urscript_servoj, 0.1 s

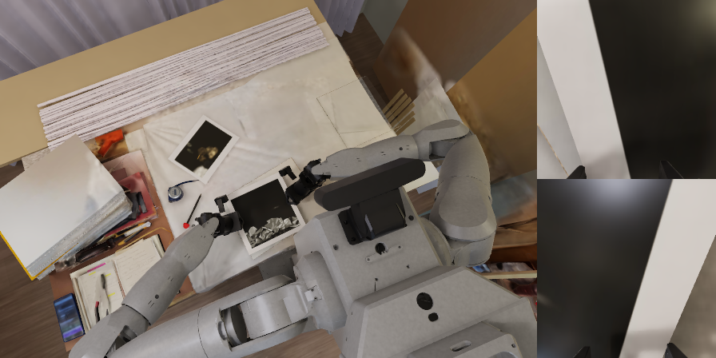R joints -46 -44 91 121 -131 -26 -55, 277 22 58, -12 40 -91, 28 -87 -41, 34. L joints -6 80 -40 -127 113 37 -29, 264 246 55, 0 -40 -92, -11 -91 40, 33. Camera 94 198 1228, 24 -10 -97, -36 -93 1
servoj([-0.7998, -0.7710, 1.5855, 2.1141, -2.2834, -0.4619, -0.9575]) # right
rq_move(159) # right
servoj([-0.1134, 1.3916, -0.6969, -2.2216, 1.9645, 0.6529, -0.5082]) # left
rq_move(161) # left

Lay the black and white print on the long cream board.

servoj([-0.8012, -0.8271, 1.5766, 2.1577, -2.2946, -0.4875, -0.9184]) # right
rq_move(162) # right
servoj([-0.0960, 1.3331, -0.6975, -2.2632, 2.0148, 0.6623, -0.5602]) # left
